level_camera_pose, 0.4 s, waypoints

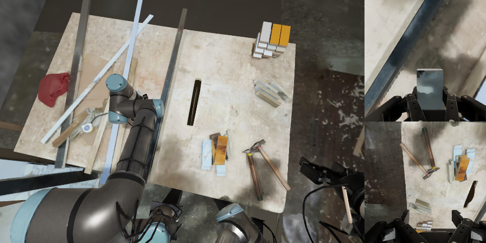R 369 513 -9, 5 89 46, -99 -2 16, 87. L -304 862 306, -1 100 3, -93 0 -38, 51. Camera 935, -7 97 23, 100 7 0
R592628248505589546401498516087 L424715327499600503407500462051

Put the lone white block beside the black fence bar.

L434717380499600503405500470011
